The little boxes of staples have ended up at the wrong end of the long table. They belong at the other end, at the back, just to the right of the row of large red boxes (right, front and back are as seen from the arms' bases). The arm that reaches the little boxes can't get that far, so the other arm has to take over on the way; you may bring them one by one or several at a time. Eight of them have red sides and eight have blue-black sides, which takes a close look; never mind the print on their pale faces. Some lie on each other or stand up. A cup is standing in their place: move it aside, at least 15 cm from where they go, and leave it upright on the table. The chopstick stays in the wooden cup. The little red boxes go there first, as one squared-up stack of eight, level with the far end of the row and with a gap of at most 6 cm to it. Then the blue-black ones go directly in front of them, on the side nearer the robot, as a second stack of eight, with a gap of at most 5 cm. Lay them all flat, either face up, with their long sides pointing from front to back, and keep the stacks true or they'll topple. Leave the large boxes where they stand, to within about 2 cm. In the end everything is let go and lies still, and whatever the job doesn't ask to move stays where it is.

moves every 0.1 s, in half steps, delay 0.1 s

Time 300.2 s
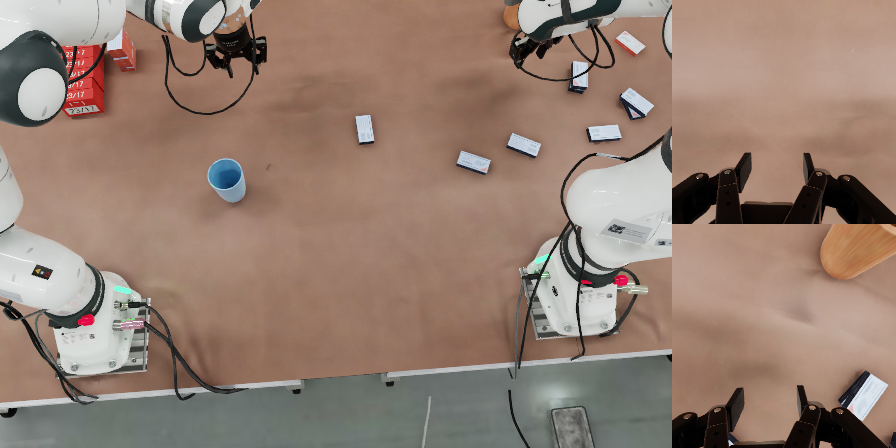C570 R615770454503600501590497543058e628631363 L443768442504600498599496512059e385643356

R573494541496490506500 L574506494504498510500
R569498541496490506500 L574510496504498510500
R571504543494490506500 L576514494502498510500
R573508545494488506500 L578516494502498510500
R571508545494488506500 L572516497502498510500
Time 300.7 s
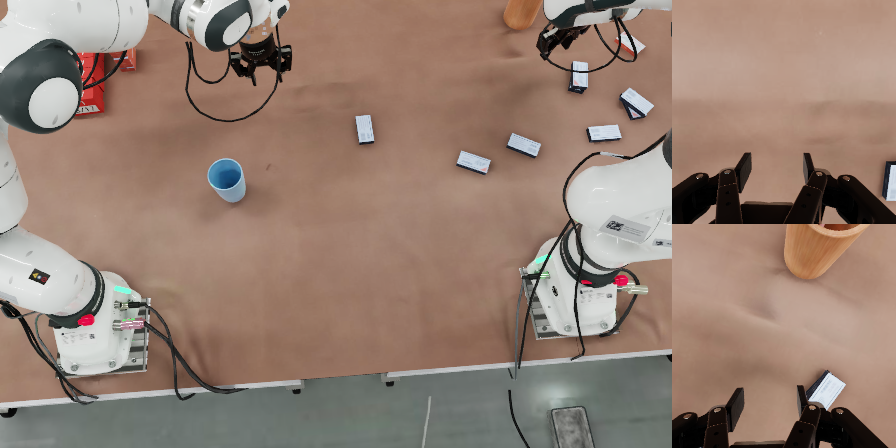C570 R631769460503600502588496547058e632631364 L458769437504600498599496511059e390644356

R575512546494488506500 L572520497502496510500
R579514546494488506500 L574522496502496510500
R575516546494488506500 L572522497504498510500
R577520546494488504500 L574524496504498510500
R579522546496488504500 L576526494504498510500
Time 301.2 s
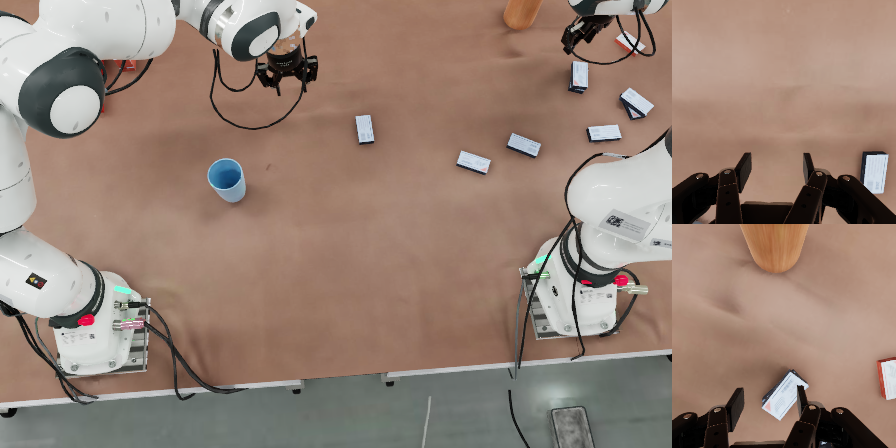C570 R646772466502600502586498551058e638635370 L472772432504600498599496511059e397649358

R575524544496488504500 L572526497504498510500
R579526546496486504500 L574530496504496510500
R581530546496486502500 L574532496504496510500
R577530546496486502500 L572532499504496510500
R579532546494488502500 L574532498504498510500
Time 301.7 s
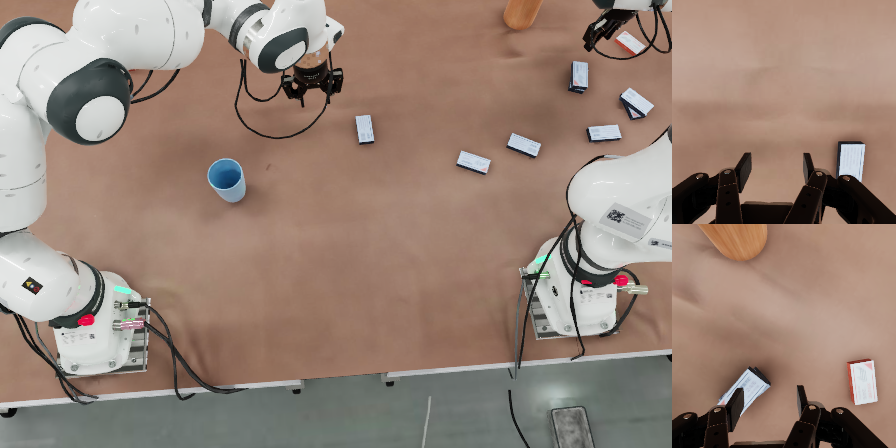C570 R661776471501600502583498555058e644640376 L486777427504600498599496512059e404655359

R581534546494486504500 L576532498504498510500
R579532546496488504500 L572532499506498510500
R581532546496486504500 L574532498506498510500
R581534546496486502500 L576532496506496508500
R577532544496488502500 L572532499506496508500
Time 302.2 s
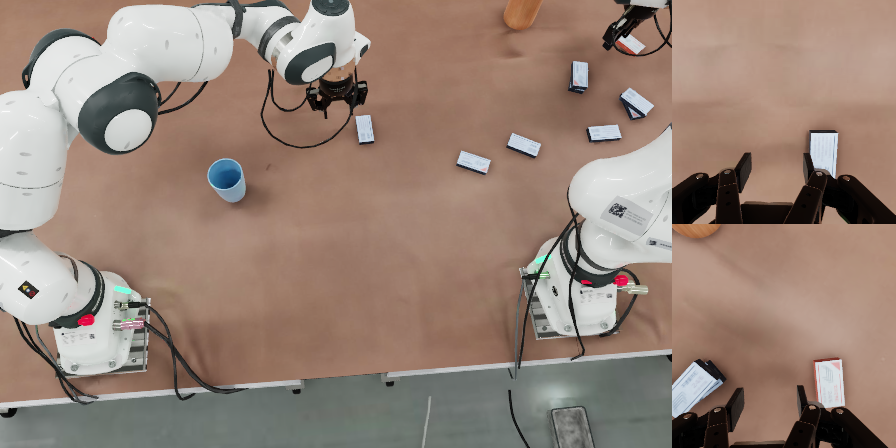C570 R676782477501600502580498560058e651647382 L500782422504600497599497511059e411662360

R553524537496490504500 L550524507506496510500
R545522533496490504500 L540522509506496510500
R539518531496490504500 L532520513508496510500
R537516529496490502500 L528518513508498510500
R535514527496492502500 L526516511508498510500
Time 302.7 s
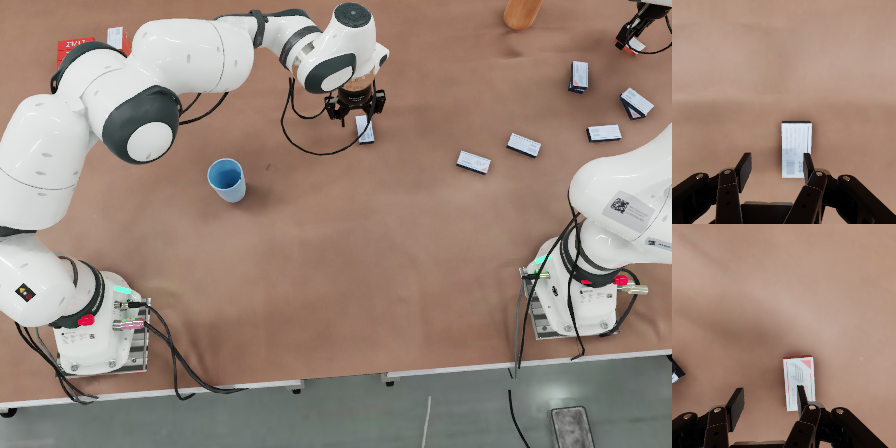C570 R686787481501600501578498562058e656653386 L509786419504600496599496511059e417670360

R530514523496492504500 L522516512508498510500
R526512521496492504500 L518514514508496510500
R522510520498492504500 L516512514508496510500
R518512518498494504500 L510514516508496510500
R512516514498494504500 L506516516508496510500
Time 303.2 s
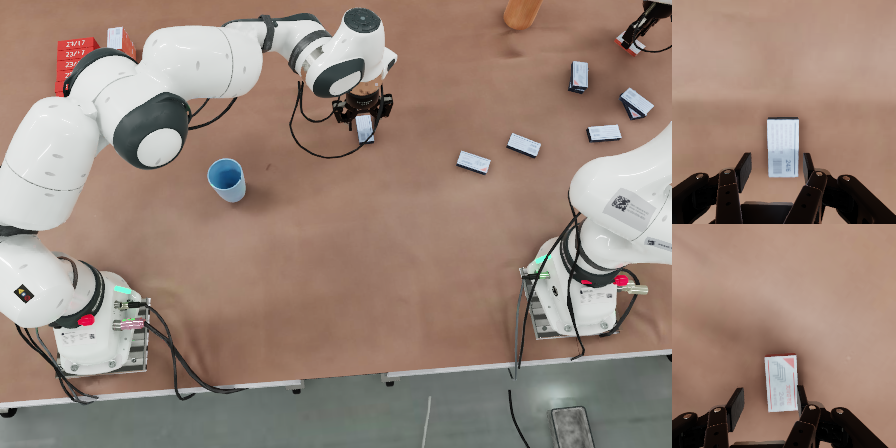C570 R691789483501600501577498564058e659657388 L514788418504600496599496511059e419673360

R510518514496494502500 L504520518508496510500
R506514514498494502500 L502516518508498510500
R506508514498494502500 L500512518508498510500
R504504514498494502500 L500506518508498510500
R504500514498494502500 L498504516508498510500
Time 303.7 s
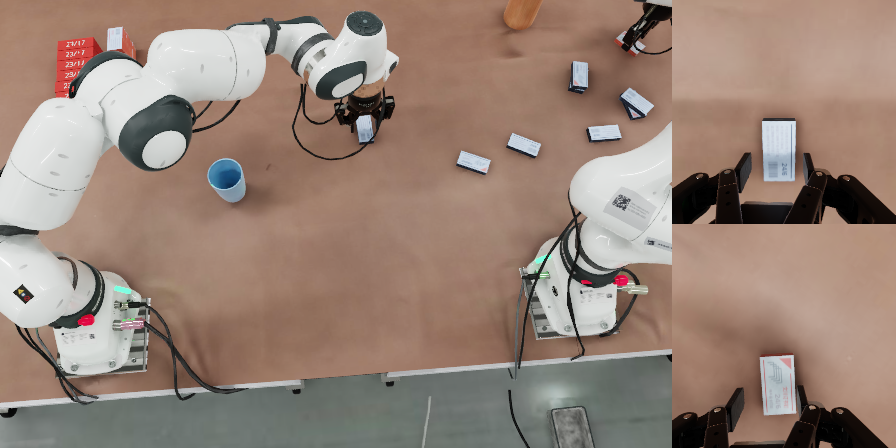C570 R692791483501600501577499564058e660659389 L515790418504600496599496512059e420676360

R504500514498494502500 L498502516508498510500
R504502514498494502500 L498502516508498510500
R502502510 L500502514508498508500
R500502508 L502504512506498506500
R496502504 L500504508
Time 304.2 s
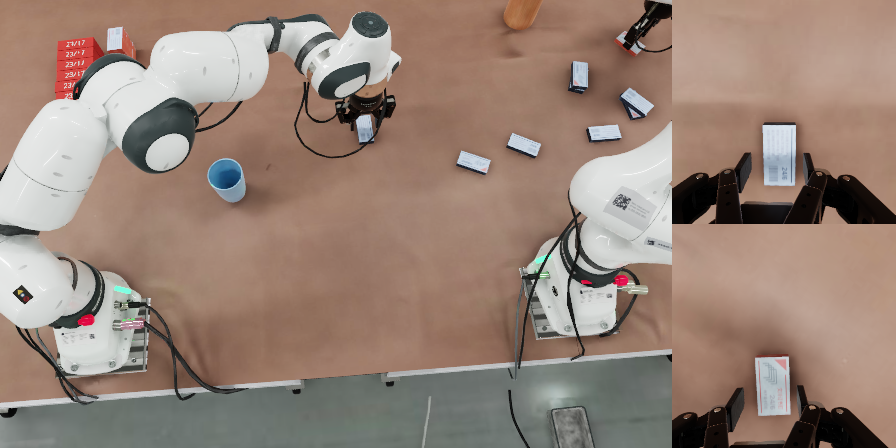C570 R694791485501600500576499565058e660660390 L514790420501600499599500512059e421677360

R494500502 L498502504
R494498500
R492498500 L496498500
R494498500
R496498500
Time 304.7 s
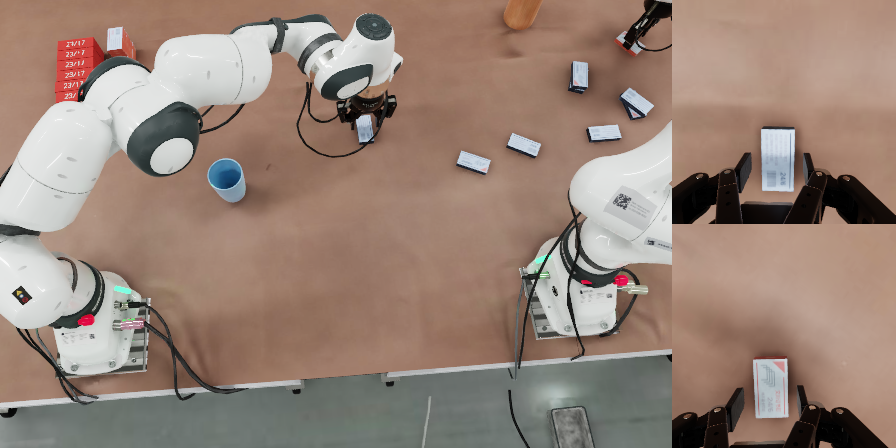C570 R693791485501600500575500566058e660661390 L515791421499600500599501512059e422678359

hold
hold
hold
hold
hold
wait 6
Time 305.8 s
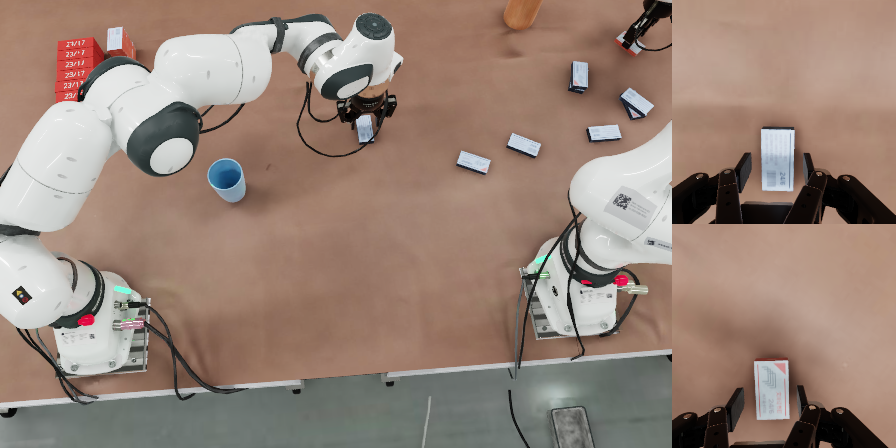C570 R693791485500600500575500566058e660661390 L515791421499600500599501512059e422678359

L498500498
L496502496
L492484498
L488468500
L456438513
L424412522
L395398528
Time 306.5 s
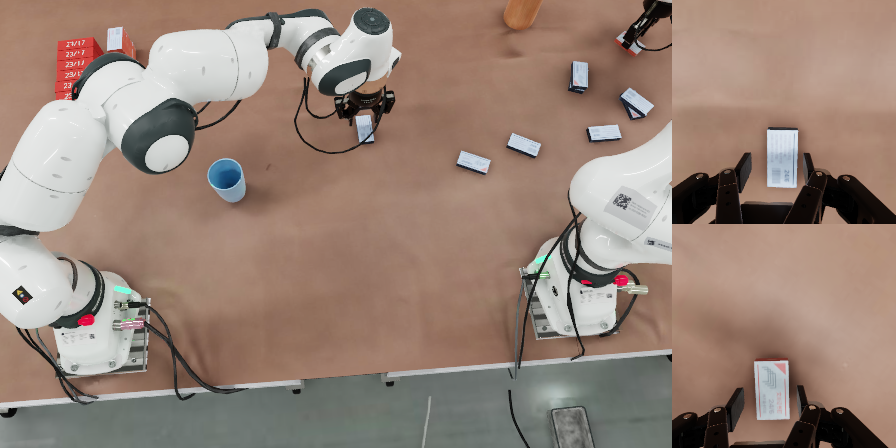C570 R693791485500600500575500566058e660661390 L512786422499600501599501513059e420674359

L377392529
L370394525
L372400521496504498500
L386430514494504496500
L400458508494504496500
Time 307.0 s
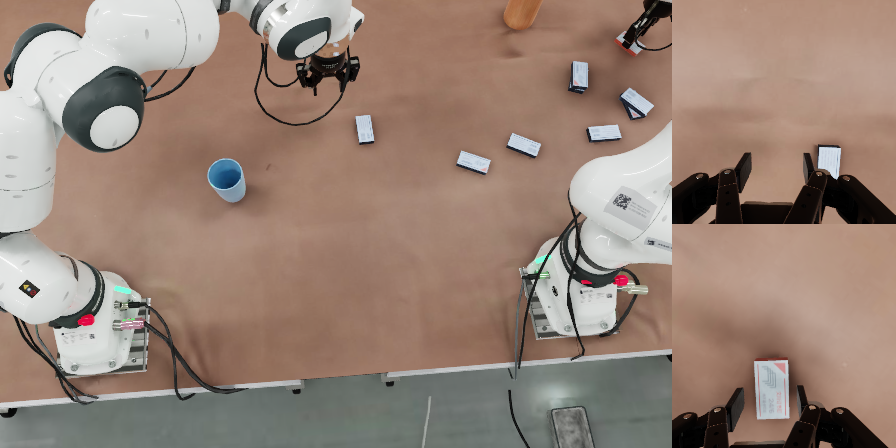C570 R693791485500600500575500566058e660661390 L490767432498600502599502515059e407656358

L430482501494504494500
L440496503494504492500
L442502511494504490500
L442502517496504490500
L434500523496504490500
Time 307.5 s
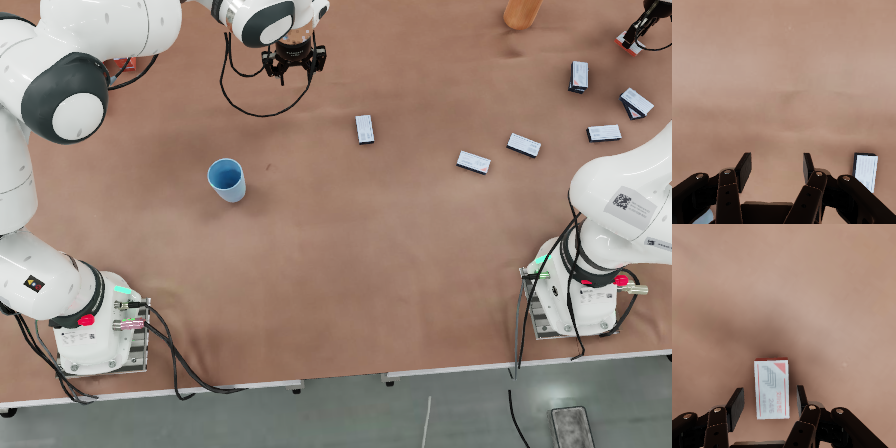C570 R693791485500600500575500566058e660661390 L472763434496600501599504514059e397648356

L431496525498504490500
L436494523498504490500
L433492525500504490500
L431492527500504490500
L435492527500502490500
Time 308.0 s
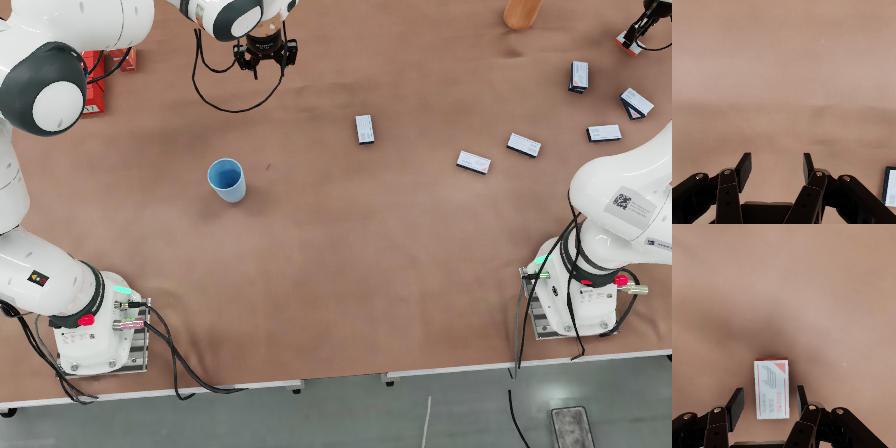C570 R693791485500600500575500566058e660661390 L456764439496600500599504514059e391644355

L433492529500502490500
L435494529500502492500
L441494529500504492500
L464494523500504490500
L472494521500504490500
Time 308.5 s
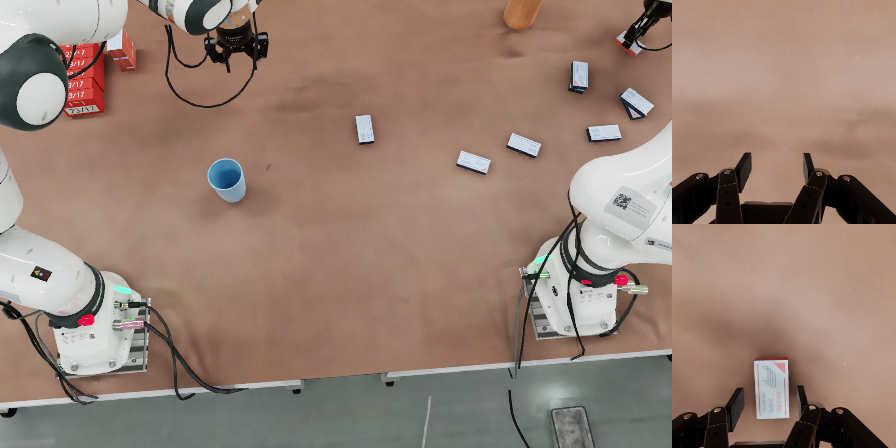C570 R693791485500600500575500566058e660661390 L440764444495600500599505514059e385642355

L480494518500502490500
L482494518500502490500
L484492518500502490500
L488492518502504490500
L492492518502504490500
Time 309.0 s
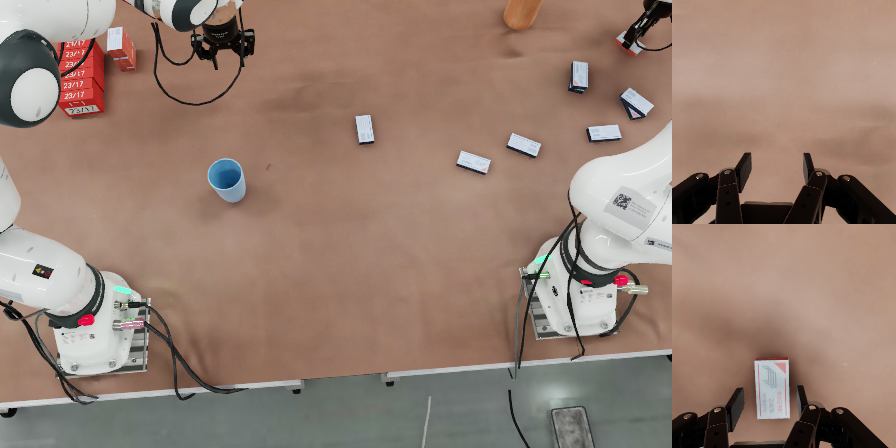C570 R693791485500600500575500566058e660661390 L433764446496600499599504514059e383641355

L494494516502504490500
L496494516502502490500
L496494516500502490500
L498492514500502490500
L504492514502504490500
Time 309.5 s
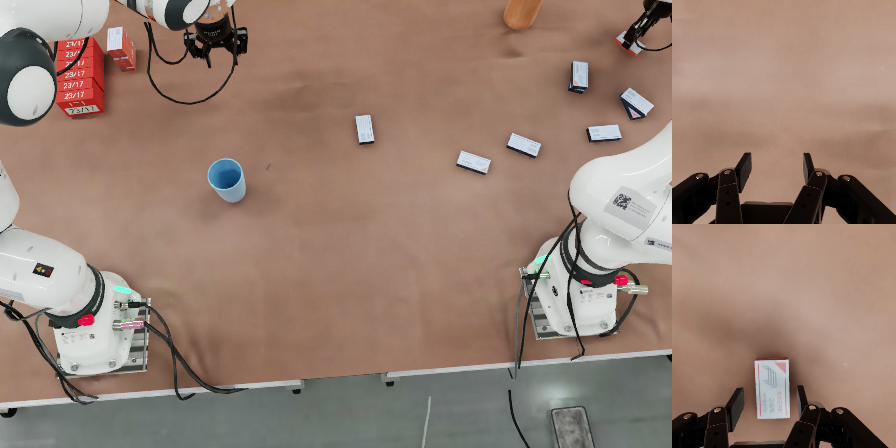C570 R693791485500600500575500566058e660661390 L429764447496600499599504514059e382640354

L510492512502504492500
L512492510502504492500
L514492510502502492500
L514494510502502492500
L512494510500502492500
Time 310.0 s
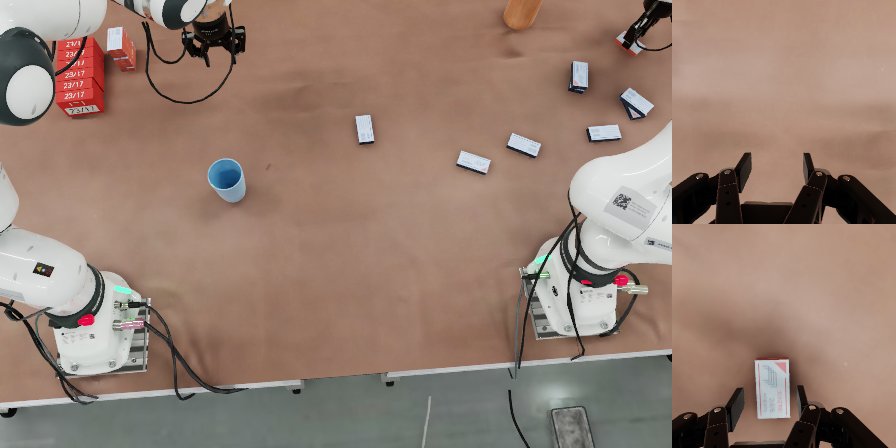C570 R693791485500600500575500566058e660661390 L429763447497600499599503514059e381640354

L508496508
L506498506
L506498504
L506500502
L506500502
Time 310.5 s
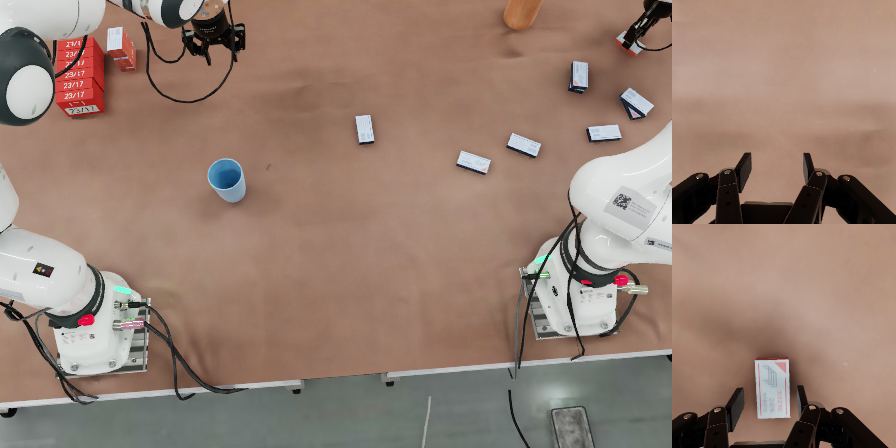C570 R693791485500600500575500566058e660661390 L430763448500600499599500513059e381640354

L502500504
L500500504
L500500504
hold
hold
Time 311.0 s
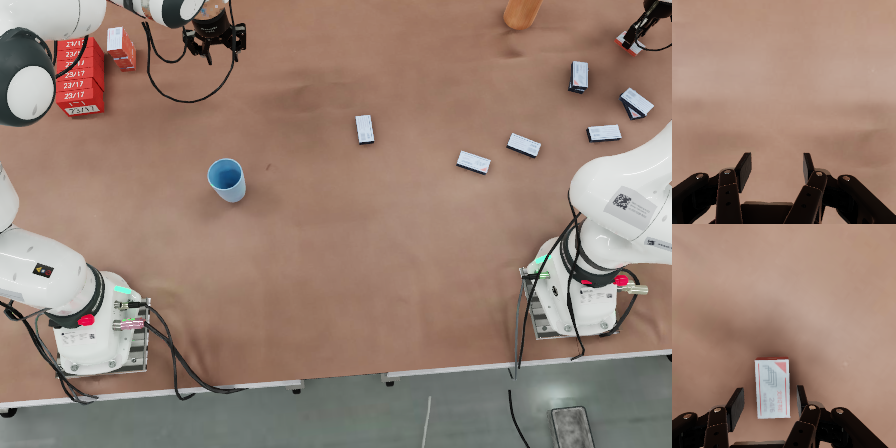C570 R693791485500600500575500566058e660661390 L430763448500600500599500513059e381640354

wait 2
R500510502
R500518504
R500524504
R500530506
R502528508
R502524510
R502520512
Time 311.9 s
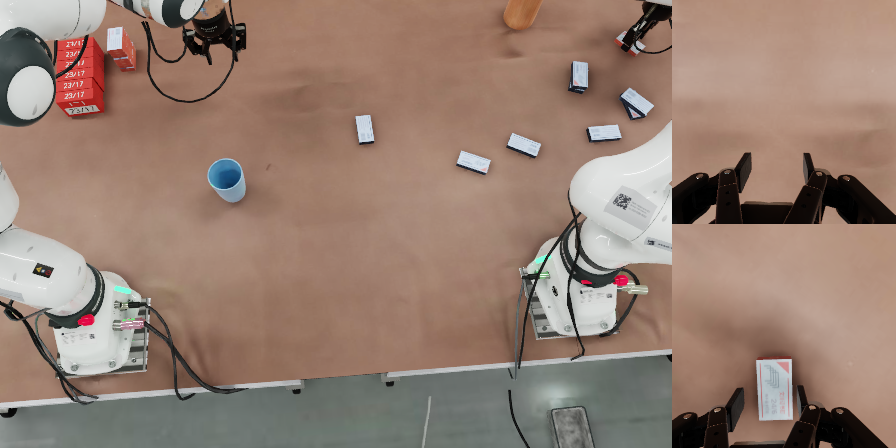C570 R693793484500600499575500566058e660661390 L430763448500600500599500513059e381640354

R502516512
R502514512
R502512512
R502510512
R502504512
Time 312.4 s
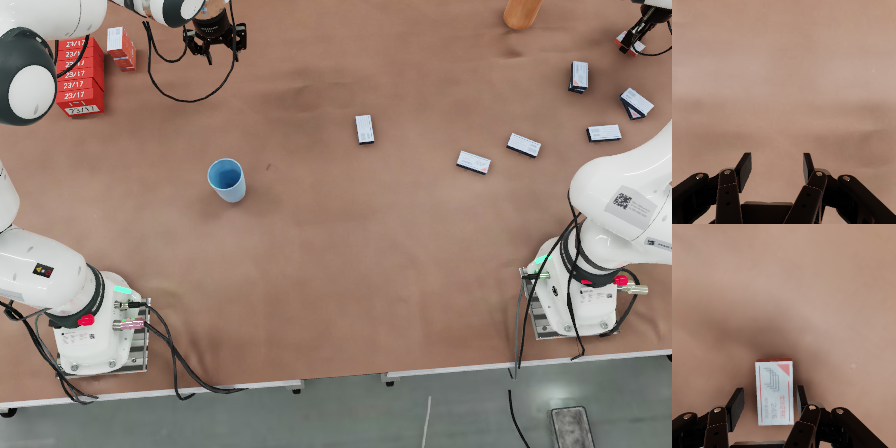C570 R693795484500600500575500566058e661662391 L430763448500600499599500513059e382640355

R504500510
R504498508500498500460
R502498502500498500460
R502498498498500500460
R500500496498500500462
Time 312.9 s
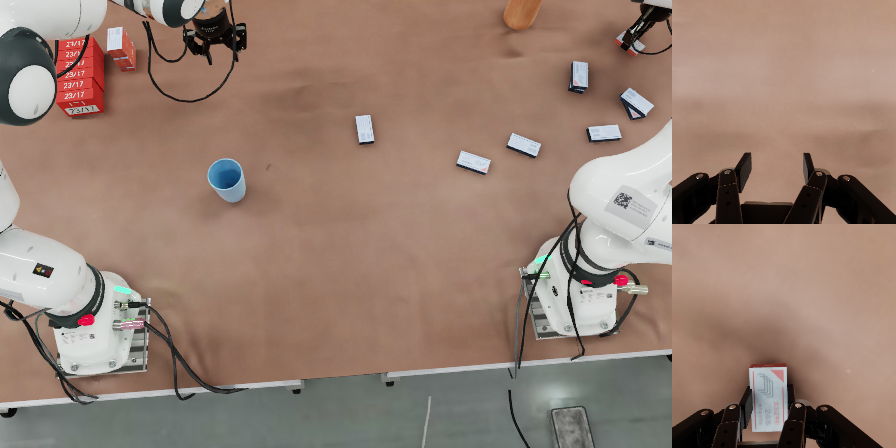C570 R693795486500600501575500566036e661663391 L430763448500600499599500513059e382640355

R500500494498500500466
R500500496498500500466
R500500496498500500466
R500500496
hold
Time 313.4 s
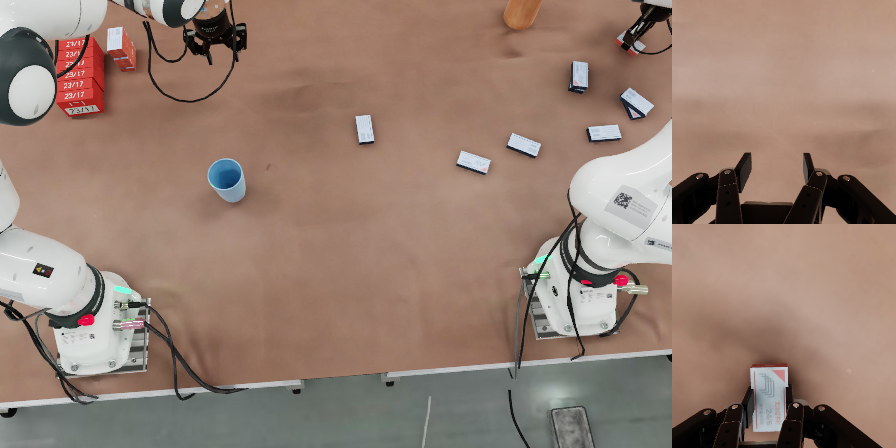C570 R693795486500600500575500566035e661663391 L430763448500600499599500513059e382640355

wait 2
R494478496
R490454492
R458422477500504500490
R427394459500508500490
R393380438500514500490
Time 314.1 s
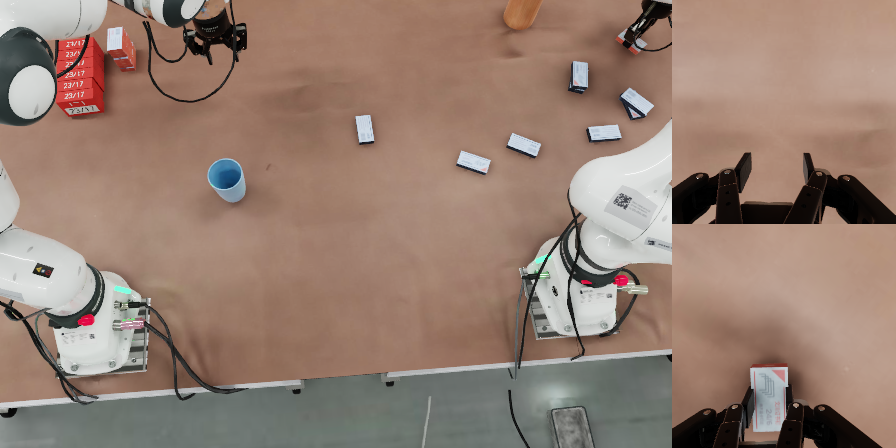C570 R692791486500600499575500566035e659661390 L430763448500600499599500513059e382640355

R405406438500514502490
R396412422500514502490
R402434420502514502490
R402446420502516502490
R402454424502516502490
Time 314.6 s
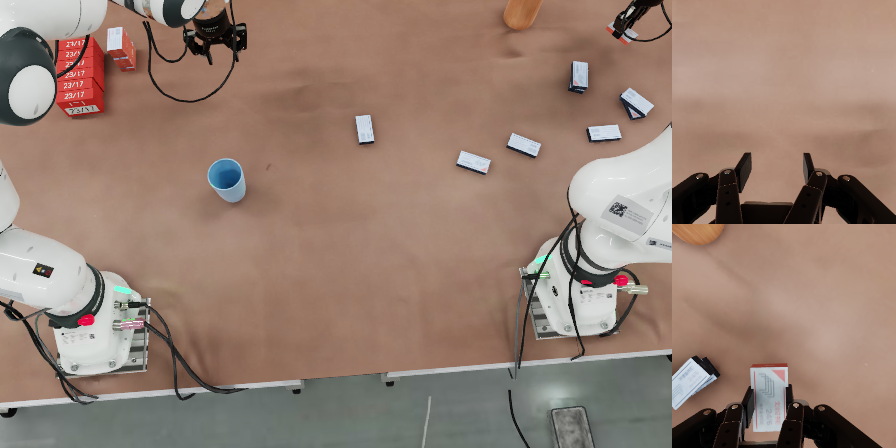C570 R676776479500600499578501562035e651647382 L430763448500600499599500513059e382640355

R421464438504514500490
R421470442504514500490
R419476440506514500490
R411480438506514502490
R423482444506512502490
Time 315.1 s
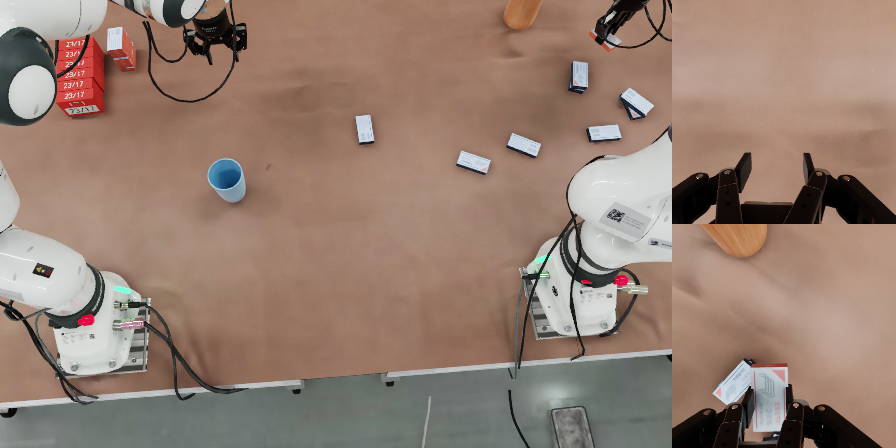C570 R663772472501600497581501559035e644640375 L430763448500600499599500513059e382640355

R423482440506512500490
R421484440506514500490
R413486436506514500490
R425486442506514500490
R425486442506514500490
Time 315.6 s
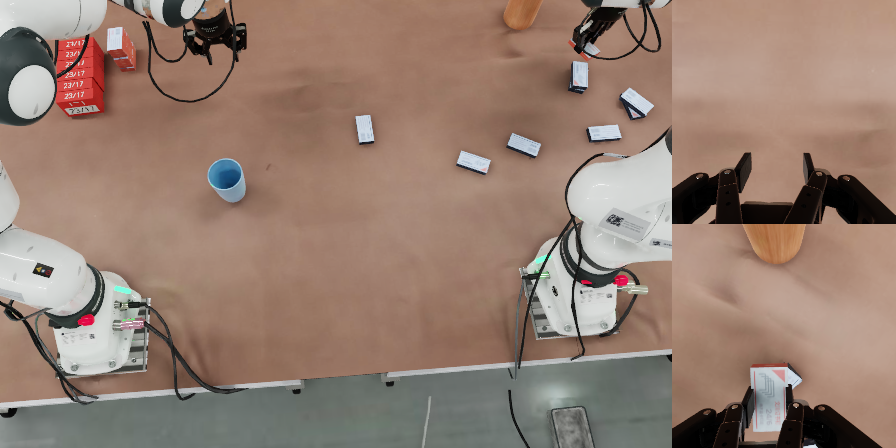C570 R649771464500600498583501555035e639635370 L430763448500600499599500513059e382640355

R423486440506514500490
R417488436506514500490
R429488441506512500490
R429488441506514500490
R427486439506514500490
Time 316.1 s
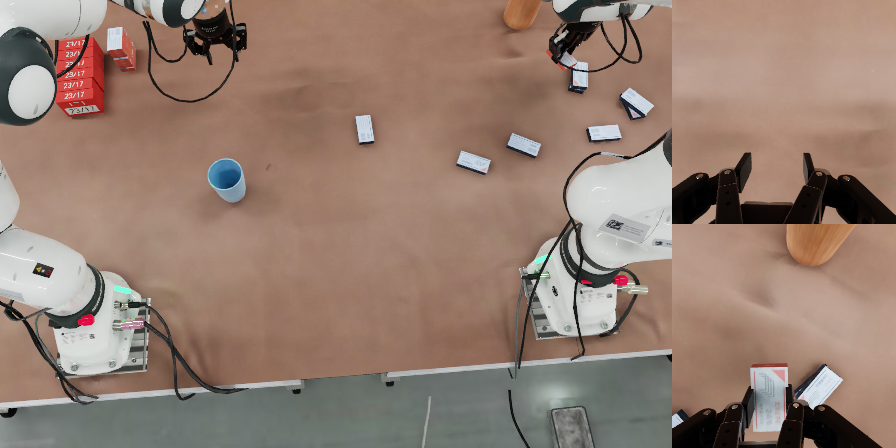C570 R633771456500600497586501551035e633632365 L430763448500600499599500513059e382640355

R421488436506516500490
R435488443506514500490
R433488441506512500490
R433488439506514500490
R425488438506514500490
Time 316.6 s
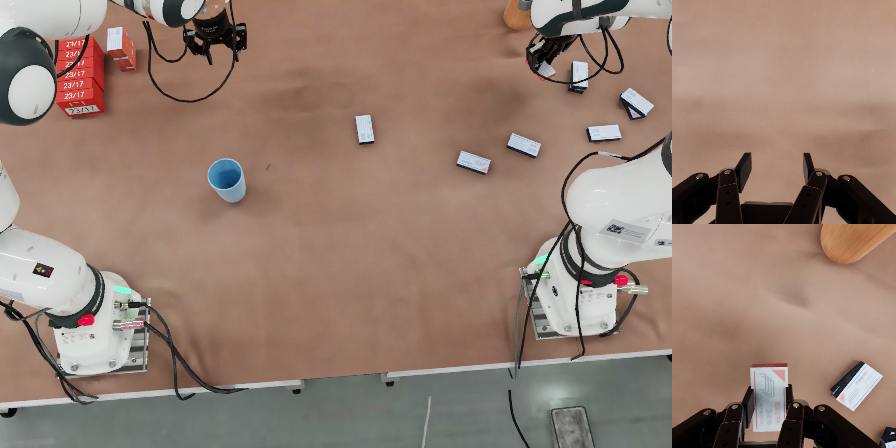C570 R619771449500600497588502547035e628629360 L430763448500600499599500513059e382640355

R437490443506514500490
R437488443506514498490
R437490441508514498490
R437490441508514500490
R431490439508514500490
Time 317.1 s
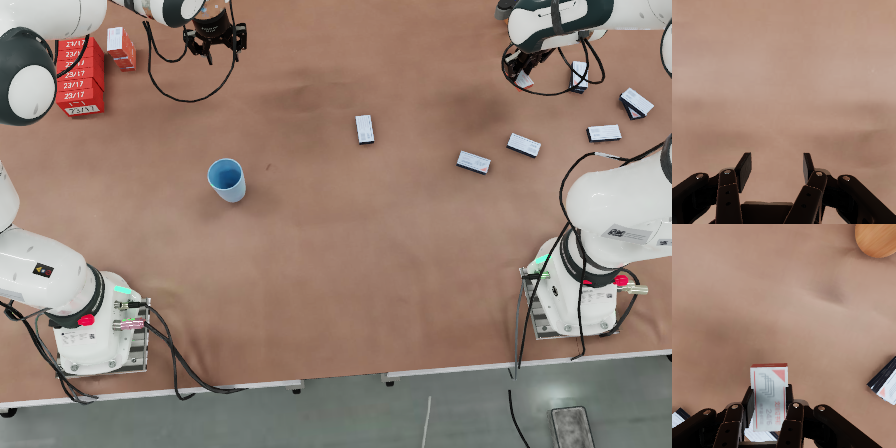C570 R606770442500600497590502543035e624628356 L430763448500600499599500513059e382640355

R429490437506514498490
R435490439506514498490
R433492439506514498490
R433494439506516500490
R439496443508516500490
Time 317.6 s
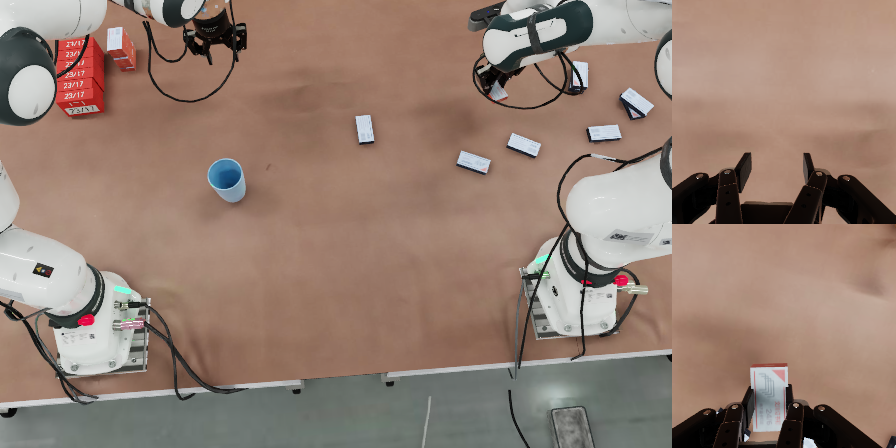C570 R589770433500600497592501538035e620627351 L430763448500600499599500513059e382640355

R437500443508516500490
R437502443508516498490
R441504445506514498490
R439508445506514500490
R439512447506514500490
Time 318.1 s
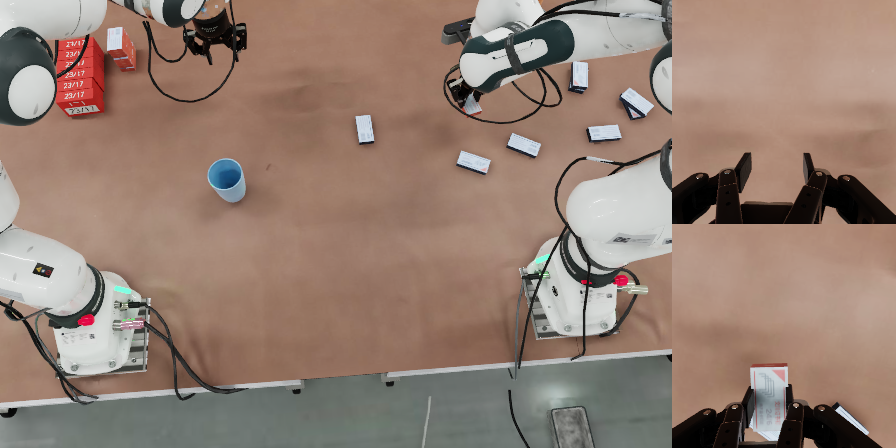C570 R573771424500600497594501533035e617627350 L430763448500600499599500513059e382640355

R443516451506514500490
R439524451506514500490
R437530451506512500490
R439534455506512500490
R437540455504512500490
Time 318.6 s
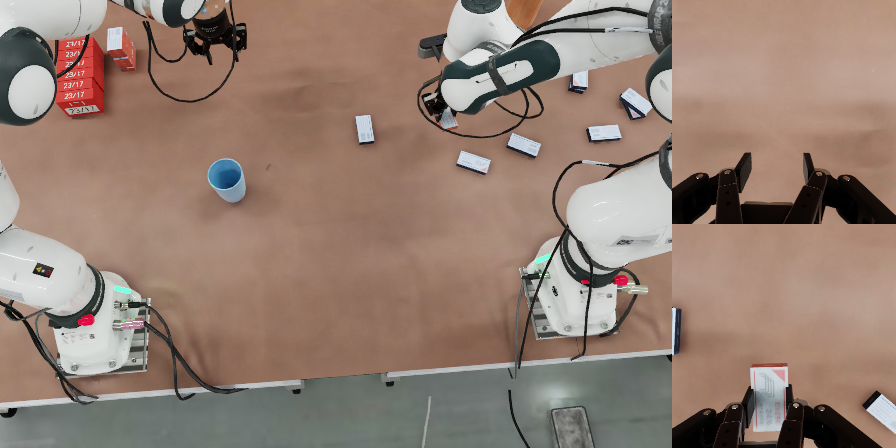C570 R559773416500600498596501527035e614627350 L430763448500600499599500513059e382640355

R433542457504512500490
R433540461502510500490
R425538462502510502490
R421538464502512502490
R423536468502512504490
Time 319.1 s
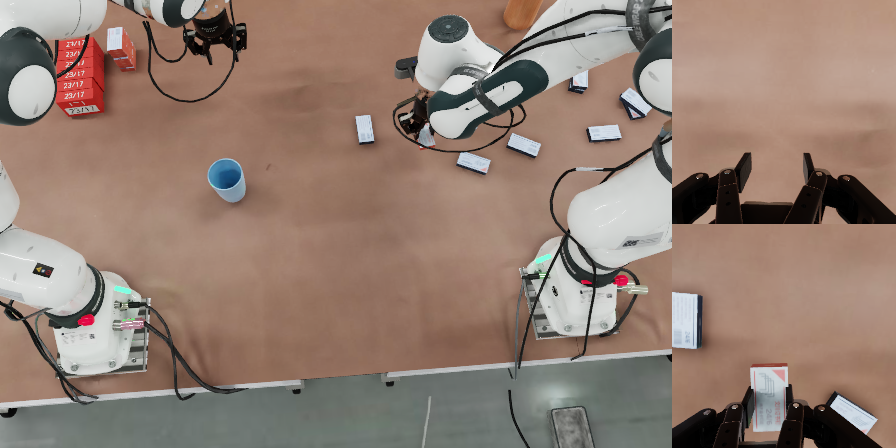C570 R547779407501600499597499522035e611630356 L430763448500600499599500513059e382640355

R423538466502512504490
R423538466502510504490
R425536468502510502490
R446528477502508502490
R454526483502508502490
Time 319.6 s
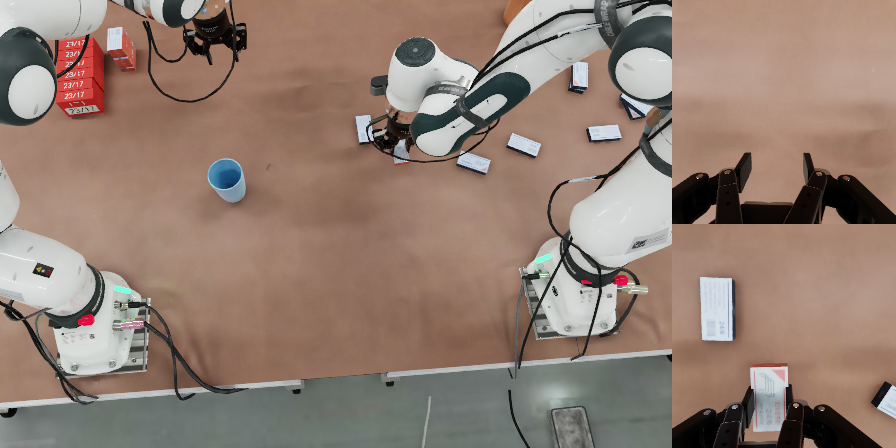C570 R533785399501600499598499517035e605634363 L430763448500600499599500513059e382640355

R462524487502508502490
R464522487502508502490
R466520485502506502490
R470518487502506502490
R476514488
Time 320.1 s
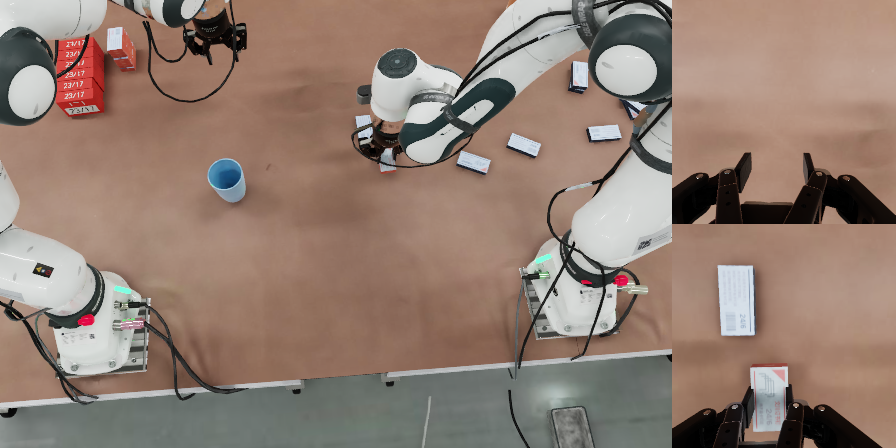C570 R526789396501600499599499514035e600638367 L430763448500600499599500513059e382640355

R482510492
R486512494
R490516496
R492520496
R492520496
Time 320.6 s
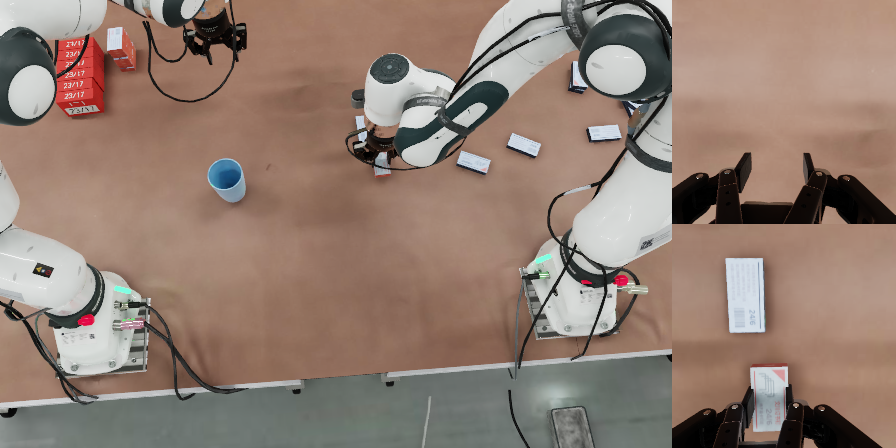C570 R524791395502600499599499514035e598639368 L430763448500600499599500513059e382640355

R492514496
R492508498502502504490
R492504498504502506490
R492502498504502506490
R494502498504502504490
